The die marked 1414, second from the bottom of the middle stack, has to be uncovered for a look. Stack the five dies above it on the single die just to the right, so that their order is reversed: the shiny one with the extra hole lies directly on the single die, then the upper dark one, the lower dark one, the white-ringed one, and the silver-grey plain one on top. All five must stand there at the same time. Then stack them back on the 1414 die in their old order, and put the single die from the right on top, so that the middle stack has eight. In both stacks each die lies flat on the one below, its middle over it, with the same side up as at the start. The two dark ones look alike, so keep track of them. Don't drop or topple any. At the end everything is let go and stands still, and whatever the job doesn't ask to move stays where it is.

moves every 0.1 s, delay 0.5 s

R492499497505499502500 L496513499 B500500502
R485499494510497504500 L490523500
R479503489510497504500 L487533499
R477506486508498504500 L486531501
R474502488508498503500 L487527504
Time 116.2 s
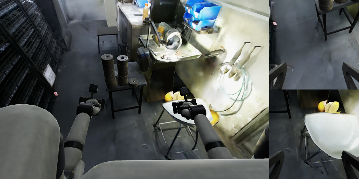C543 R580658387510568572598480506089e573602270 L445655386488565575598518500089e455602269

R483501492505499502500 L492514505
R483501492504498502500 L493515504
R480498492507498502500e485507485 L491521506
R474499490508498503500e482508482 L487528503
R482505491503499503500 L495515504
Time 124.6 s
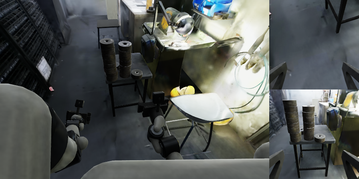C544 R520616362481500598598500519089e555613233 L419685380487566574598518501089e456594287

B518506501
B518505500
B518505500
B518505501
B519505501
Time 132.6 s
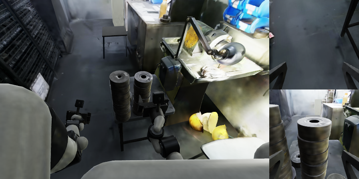C544 R522613360481500598598500519089e557610231 L422683379488566574598518500089e458591286

hold
hold
hold
R501502494497500499500
R503503489494499499500
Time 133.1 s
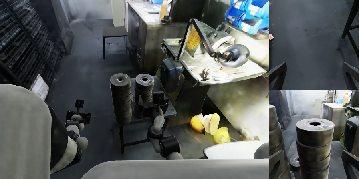C545 R520618358481500598598500519089e555615229 L420688376488566574598518500089e456596283

R508514488493499499500
R512530489493500499500e497499485
R509528492494500498500e494500488
R508529496495499499500
R509529501496499500500
R513533503495500499500
R511532503495500500500
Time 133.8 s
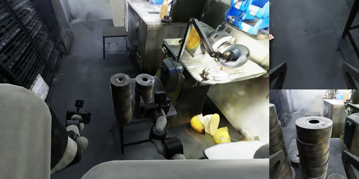C545 R522620355481506598598500519089e556615226 L420688376488566574598518500089e456596283

R512530505496500500500
R512530505496500499500
R511530504496499500500
R513530505496499500500
R513530505496500499500
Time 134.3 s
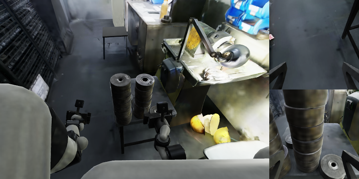C545 R528637353481517597598499520089e556615224 L420688376488566574598518500089e456596283

R511529505496500500500
R511530505495499500500
R513529505496500499500
R511528505496500500500
R509526505496499500500
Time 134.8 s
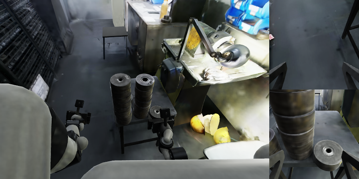C545 R534653355481525595598499520089e556615228 L420688376488566574598518500089e456596283

R509522505
R508517504498500500500
R503509503
R502507503
R503509503498500500500
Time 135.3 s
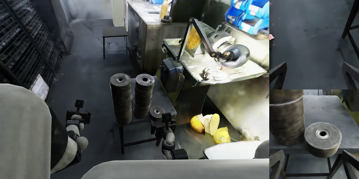C545 R540669356481534592598499520089e557616233 L420688376488566574598518500089e456596283

R504511502
R503507503498499500500
R503507502
R503506502
R503509501498500500500
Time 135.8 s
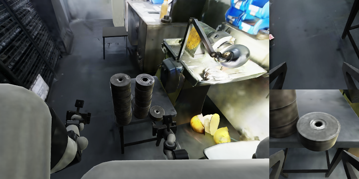C545 R543676357482537591598499520089e557616237 L420688376488566574598518500089e456596283

R502506502
R500502503
R500501502
hold
hold
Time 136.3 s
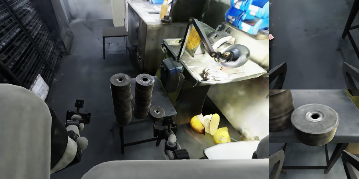C545 R545680358481540590598499521089e558616239 L420688376488566574598518500089e456596283

hold
hold
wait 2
R499500508500500500481
R497498516500500500481
R497495520500500500490
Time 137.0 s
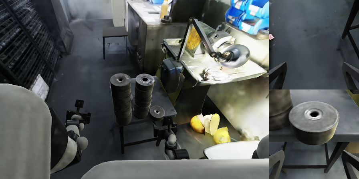C545 R545680358481541589598499521089e558616241 L420688376488566574598518500089e456596283

R497495518
R498499512
R498502508
R499502507
R499501508
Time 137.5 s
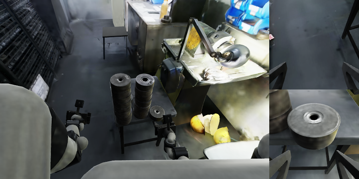C545 R545680362481541589598500520069e557616243 L420688376488566574598518500089e456596283

R502500510
R504500511
R506497513
R508496514
R510495515
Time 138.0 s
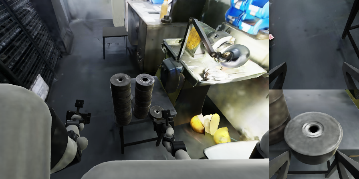C545 R544679367481541589598500520069e556616249 L420688376488566574598518500089e456596283

R511495516
R512494516
R512494516
R510494512
R507494508
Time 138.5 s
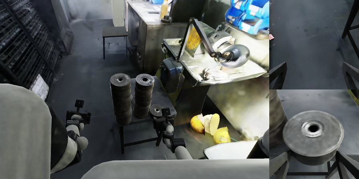C545 R544680371480542588598501522070e556615253 L420688376488566574598518500089e456596283

R507496497505502500500
R508496490508502501500
R506492477508501501500
R501488468506500500500
R500494470503500500500
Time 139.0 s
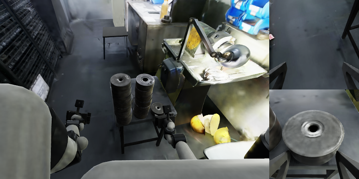C545 R546680375480543588598501522070e557614258 L420688376488566574598518500089e456596283

R488484479503500501519
R480462490506501501519
R474447495509500501512
R476452493507500500500
R478456490506501500500
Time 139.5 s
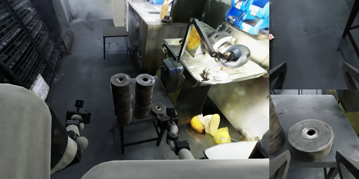C545 R549674369481531593598500520070e557616249 L420688376488566574598518500089e456596283

R476458489506501500500
R476455491506500500500
R477454493506500500500
R477453493507501501500
R476454492507501501500
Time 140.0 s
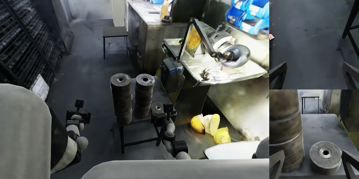C545 R538652365480519596598501520088e556616237 L420688376488566574598518500089e456596283

R487475494503501500500e501500496 Le501501500
R492483504504501500500
R498493505e507501508 Le501501500
R492486509504501500500
R493488506503500500500
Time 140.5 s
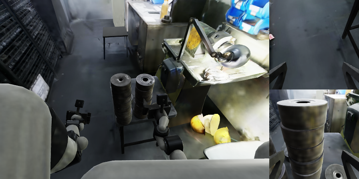C545 R525627362479507598598501521088e553616232 L420688376488566574598518500089e456596283

R496495502
Re496501498
Re496501498
hold
R500502499
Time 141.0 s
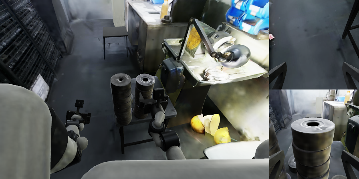C545 R520619363480501598598500520088e554616234 L420688376488566574598518500089e456596283

R500502499
hold
hold
hold
hold
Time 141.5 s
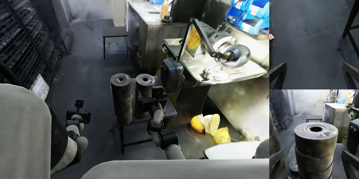C545 R519617364479500598598500521088e553616235 L420688376488566574598518500089e456596283

hold
R499501510
R498501520
R498501527
R499496530
R499496523e486500520
R499497517e488500514
R499497511
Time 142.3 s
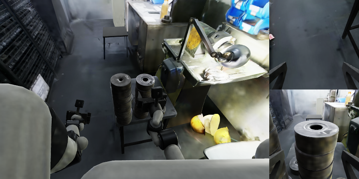C545 R519619365479502598598500521088e552616236 L420688376488566574598518500089e456596283

R499502505e505500507 Le501501500
R499499504
R500499504
R501499504501501500500
R500499504501501500482e495501503
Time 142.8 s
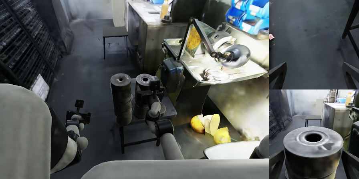C545 R518618375480501598598500520088e548616244 L420688376488566574598518500089e456596283

R500499503501501500482
R500500502500500500483
hold
R500500496
R500499491
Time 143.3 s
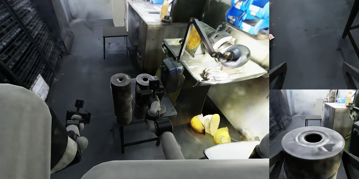C545 R518619377480500598598500520089e548616246 L420688376488566574598518500089e456596283

R501499486
R503499482
R501499487e510502490 Le501501500
R500499488
R500500492e509501495 Le501501500
R500498490
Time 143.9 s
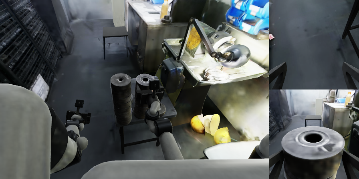C545 R519619376480501598598500520089e548616245 L420688376488566574598518500089e456596283

R500498491
R500498491
R500498495501500500514
R500498496
R500498498e504501499 Le501501500
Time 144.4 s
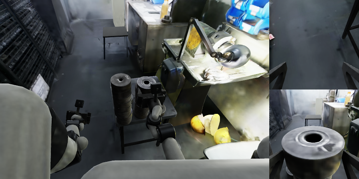C545 R519619370480501598598500520089e551616240 L420688376488566574598518500089e456596283

R502500492
R502502488
R502502486
R501504491
R501502496e504501497 Le501501500
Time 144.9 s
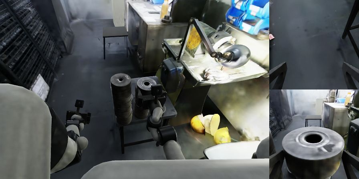C545 R520618368480501598598500520089e552616238 L420688376488566574598518500089e456596283

R501501496499501504500
R501501496499501504500e502501497 Le501501500
R501500494499500505500
R501501496500500504500e503501497 Le501501500
R501502494499500505500e496501493
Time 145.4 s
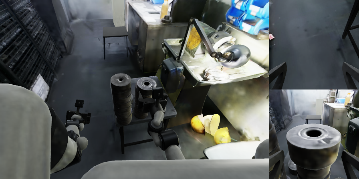C545 R520619364480500598598499520089e553616234 L420688376488566574598518500089e456596283

R500503496499500503500e502501497 Le501501500
R500503494499500505500
R501501497499500503500e504501498 Le501501500
R502501495499500504500
R502501496499501504500
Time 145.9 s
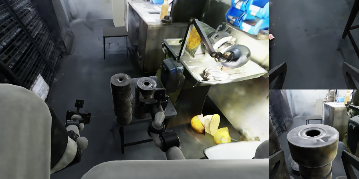C545 R521618362480500598598505520089e554616233 L420688376488566574598518500089e456596283

R501503497e502501498 Le501501500
R501502498e509501502 Le501501500
Re515500505 Le501501500
R499501500497499520500
R500499501498500520500e493501499 Le501501500
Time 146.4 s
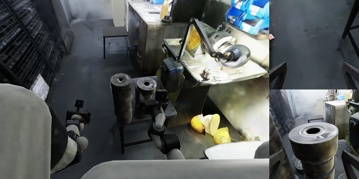C545 R521618361480500598597512520089e554616231 L420688376488566574598518500089e456596283

R501500500499501509500e502501501 Le501501500
R501503499496500521500
R501503499496500521500e498501499 Le501501500
R501502500498501509500e507501502 Le501501500
R501502500e516500506 Le501501500
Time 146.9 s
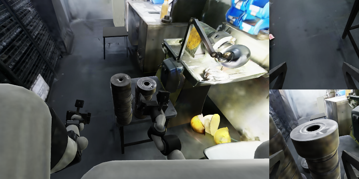C545 R520619360479500598594527520089e556615231 L420688376488566574598518500089e456596283

R500502500496499520500
R499503499496499520500e496501498 Le501501500
R500502499498500508500e504501501 Le501501500
R500503499495500520500
R501503500495500520500e499501499 Le501501500
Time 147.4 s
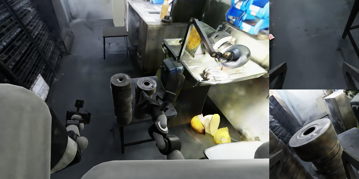C545 R522618360481499598586548517089e554615230 L420688376488566574598518500089e456596283

R499502500498500509500e507501503 Le501501500
R499502500496500521500
R500502500496500520500e499501499 Le501501500
R499501499498500508500e506501502 Le501501500
R499503499496499520500
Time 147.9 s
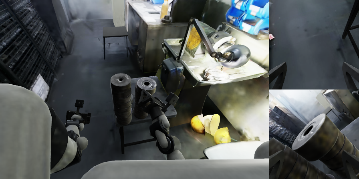C545 R521619360480500598568572514089e555615231 L420688376488566574598518500089e456596283

R499504499495499520500e500501499 Le501501500
R499502500498499509500e507501502 Le501501500
R499503499495499521500
R499503499495499520500e501501500 Le501501500
R499502499498500508500e508501502 Le501501500
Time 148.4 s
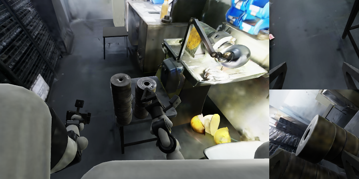C545 R522618360481499598546588509089e554615230 L420688376488566574598518500089e456596283

R499502500496500520500
R497503499496498520500
R498500500499499509500
R500502499
hold
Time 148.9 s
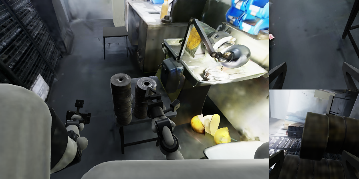C545 R522619360481500598518598503089e554615230 L420688376488566574598518500089e456596283

R499502499
R499502499
R499502499
R499501499
hold
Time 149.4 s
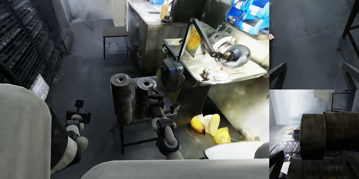C545 R521619360481500598501600500089e553615230 L420688376488566574598518500089e456596283

R499500506499500500486
R498501513499500500486
R498500515499500499493
R498499516
R499500512500500500460
R500501509500500500460
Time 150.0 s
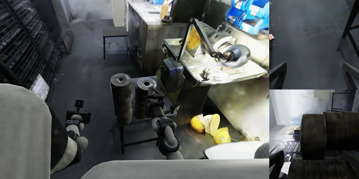C545 R521619360481500598500600500086e553615230 L420688376488566574598518500089e456596283

R500501504500500500466
R500499503500500500486
R500499503500500500487
R500499503500500500487
R500488505
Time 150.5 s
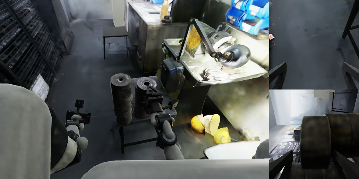C545 R520618365481500598500600500051e552616235 L420688376488566574598518500089e456596283

R499479508
R500484507
R501486505
R501488504503500500490
R501488504503500500490
R501488504503501500490
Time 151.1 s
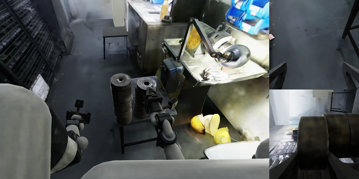C545 R520618366480502598500600498040e552616236 L420688376488566574598518500089e456596283

R501488504503501500490
R501488503503500500490
R500489503503500500490
R501489503503500500490
R501489502503500500490
R501490502503500501490
R501490502503501501490
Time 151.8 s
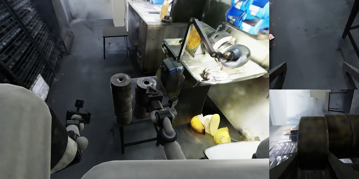C545 R520618366480505598501600495040e552616237 L420688376488566574598518500089e456596283

R501491502503500501490
R500491502503500500490
R501491502503500501490
R500491502503500501490
R501492502503500501490
R501493502
R500494501
R500497501
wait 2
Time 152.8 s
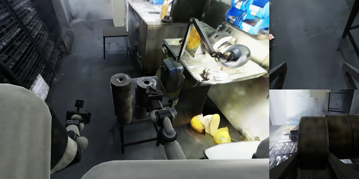C545 R520617367480505598501600496040e552616237 L420688376488566574598518500089e456596283

hold
hold
R500496499
R501491498
R512484493
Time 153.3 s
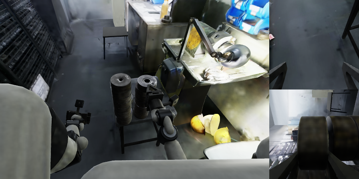C545 R521615367481502598501600498040e552616237 L420688376488566574598518500089e456596283

R522482488
R533492485
R537505484497501499490
R531515484495501499490
R528515483495500499490
R528510482497498499490
R531505484
R531513488
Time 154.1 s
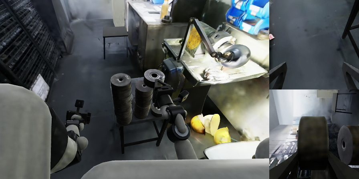C545 R530605364481498598500600502040e556616234 L420688376488566574598518500089e456596283

R529524490
R519526492e519495489
R508536498496500500490e515497495
R501542504497500500490
R500541506
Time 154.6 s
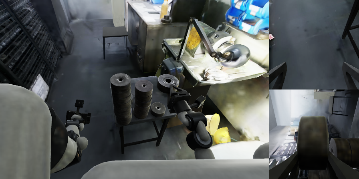C545 R546607358480501598500600500040e563615227 L420688376488566574598518500089e456596283

R502539507
R502535508
R503531509
R503533509
R503536509
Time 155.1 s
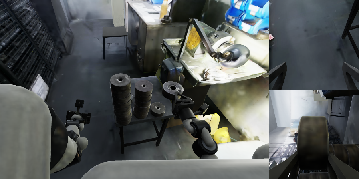C545 R551620358481501598499600499040e567614226 L420688376488566574598518500089e456596283

R502535508
R503535508
R504535510
R504532510
R503528510
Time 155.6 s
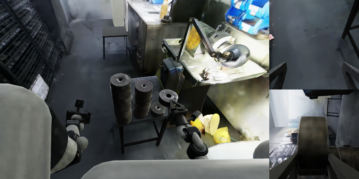C545 R551637361481502598500600499040e567614230 L420688376488566574598518500089e456596283

R503523509
R503518509
R504514507
R504512506
R505509504
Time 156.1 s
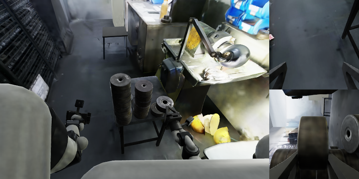C545 R550654365480502598500600498040e566615238 L420688376488566574598518500089e456596283

R505509503
R505509503
R504510503
R505510503
R504510503
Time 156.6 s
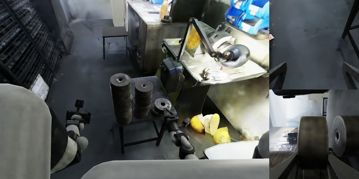C545 R549661368480502598500600498040e564615244 L420688376488566574598518500089e456596283

R505508502
R505505501
R505503500
R505503500
R505503500
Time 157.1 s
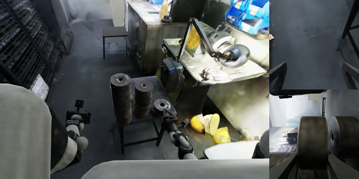C545 R549664369480502598500600498040e564615247 L420688376488566574598518500089e456596283

R504503500
R503503500
R502502500
hold
hold
hold
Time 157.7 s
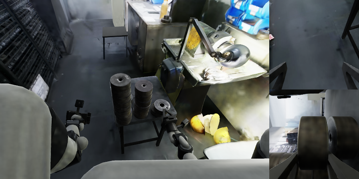C545 R549665370480502598500600498040e564615249 L420688376488566574598518500089e456596283

R497502500
R492504500
R493510500
R496514500
R499515498
R501513496
R501512494
R500516492
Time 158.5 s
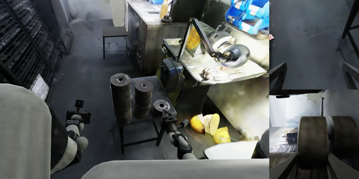C545 R548666370480502598500600498040e563615249 L420687376488566574598518500089e456596283

R499515492
R499514493496500499490
R499514493496500499490
R499514493496500499490
R499514493496500499490
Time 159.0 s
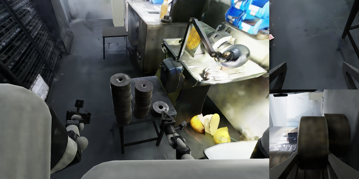C545 R548670369480500598500600500040e563614252 L420688376488566574598518500089e456596283

R499514493496500499490
R500514493496500499490
R500513493496500500490
R500513493496500500490
R500513494496500500490
R500512494496500499540
R500512494496500499540
R501513492496500499540
R501516490496500500520
R501511493497500500507
R501508494
